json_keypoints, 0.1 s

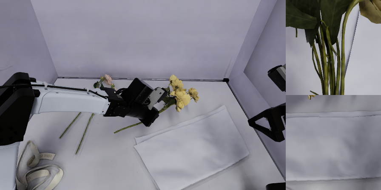R 123 -303 355, 62 27 -73, 41 -91 1, 95. L 313 -50 145, 45 -57 -69, -78 -62 0, 11. Camera -165 6 660, 76 -1 -65, 1 -100 2
{"right": {"points": [48.4, -336.2, 443.3, 99.3, -251.0, 354.7, 146.9, -355.9, 356.0]}, "left": {"points": [259.1, 18.4, 227.7, 301.2, -59.5, 145.3, 325.5, -40.3, 145.4]}}

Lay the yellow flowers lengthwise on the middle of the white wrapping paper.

{"right": {"points": [48.2, -336.7, 445.1, 100.1, -250.4, 358.1, 147.4, -355.4, 358.4]}, "left": {"points": [251.5, -11.9, 207.6, 287.8, -87.5, 121.2, 304.7, -76.9, 121.4]}}
